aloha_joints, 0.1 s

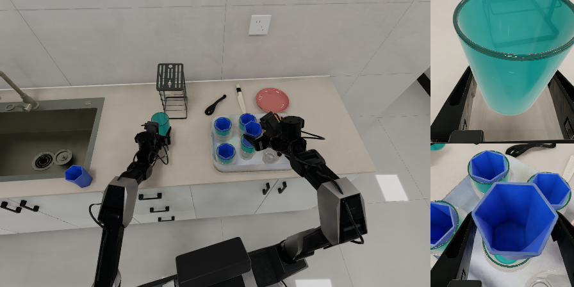R joints 0 91 -67 6 19 -12, 407 -286 185, 82 35 -45, 39 -92 1, 67. L joints -25 148 -111 -25 1 2, 619 45 42, 88 -41 -25, -43 -90 -1, 68. Camera -3 -3 869, 49 -16 -85, -28 -96 2
[-0.428, 2.591, -1.944, -0.434, 0.014, 0.032, 0.64, -0.001, 1.583, -1.172, 0.096, 0.339, -0.212, 0.63]

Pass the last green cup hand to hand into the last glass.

[-0.428, 2.592, -1.948, -0.432, 0.014, 0.032, 0.26, -0.010, 1.593, -1.030, -0.028, 0.342, -0.215, 0.24]
